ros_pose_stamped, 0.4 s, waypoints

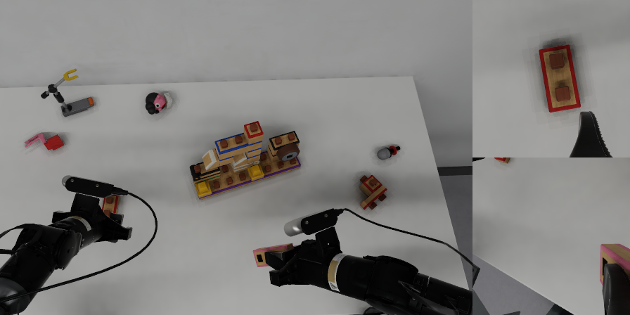R 134 -79 171, 35 60 -72, 35 -79 -50, 15. L 242 244 99, 46 -10 -88, -27 -96 -3, 42. Camera 5 1 853, 43 -3 -90, -6 -100 1
right_pose: {position: {x: 0.1336, y: -0.0786, z: 0.1713}, orientation: {x: -0.920, y: -0.115, z: -0.227, w: 0.299}}
right_gripper: {position: 0.0153}
left_pose: {position: {x: 0.2424, y: 0.2436, z: 0.0989}, orientation: {x: 0.961, y: -0.137, z: 0.240, w: 0.019}}
left_gripper: {position: 0.0422}

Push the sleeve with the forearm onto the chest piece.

right_gripper: {position: 0.0042}
left_pose: {position: {x: 0.2523, y: 0.2685, z: 0.0802}, orientation: {x: 0.987, y: -0.059, z: 0.149, w: 0.007}}
left_gripper: {position: 0.0414}
